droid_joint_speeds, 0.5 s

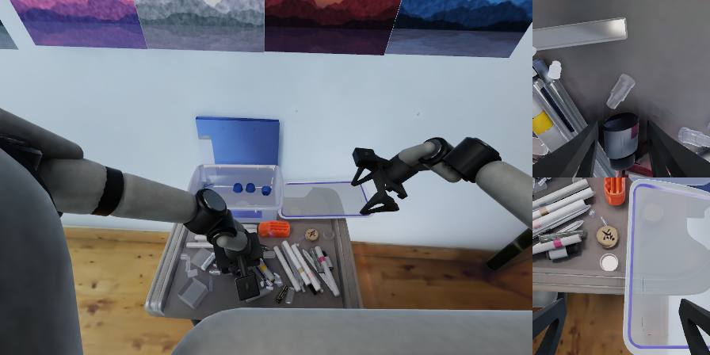R joints -11 56 -14 -117 -2 20 -77, 486 -173 143, 0 55 -83, 100 0 0, 89. L joints -61 40 -100 -95 -40 -7 -47, 361 119 15, 0 1 -100, -29 96 1, 40. Torso joints 351. Base. Camera 63 60 629, 71 0 -71, 1 -100 1

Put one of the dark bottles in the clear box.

[0.00, 0.00, 0.00, 0.00, 0.00, 0.00, 0.00, 0.01, -0.02, 0.01, 0.00, -0.02, 0.01, 0.00, -0.01, 1.00, 0.000, 0.000, 0.000, 0.000]
